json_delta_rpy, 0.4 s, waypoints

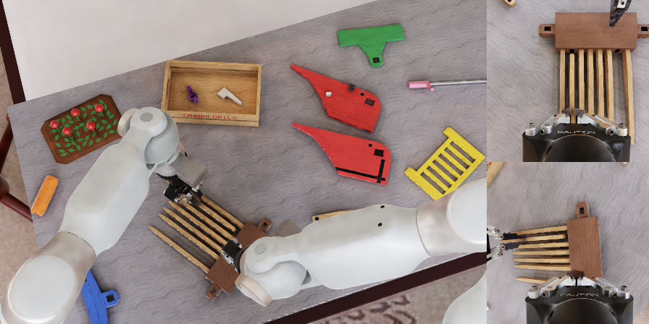R 409 -19 152, 29 20 -93, -78 -51 -36, 0. L 552 17 106, -20 -17 -96, -62 78 -1, 7. Camera 164 15 1458, 32 -8 -95, -25 -97 0

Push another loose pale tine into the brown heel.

{"right": {"position": {"x": 0.0, "y": 0.2, "z": -17.6}, "rotation": {"roll": -0.9, "pitch": 0.2, "yaw": 0.5}}, "left": {"position": {"x": 0.1, "y": 0.1, "z": -4.0}, "rotation": {"roll": -0.1, "pitch": 0.2, "yaw": 0.1}, "grip": 0.00}}
